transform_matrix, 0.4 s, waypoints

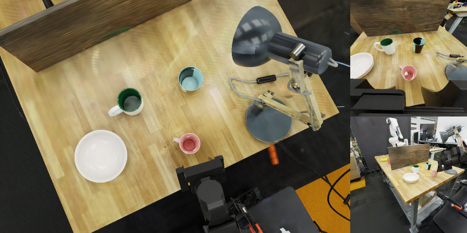R 373 -66 102, 80 -17 -57, -21 -98 0, 74. Camera 388 -4 1135, 13 -7 -99, -48 -88 0
matrix: 0.557 -0.208 0.804 0.373 -0.122 -0.978 -0.169 -0.066 0.821 -0.004 -0.571 0.102; gripper: 0.074

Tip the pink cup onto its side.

matrix: 0.561 -0.202 0.803 0.386 -0.118 -0.979 -0.165 -0.071 0.820 -0.002 -0.573 0.065
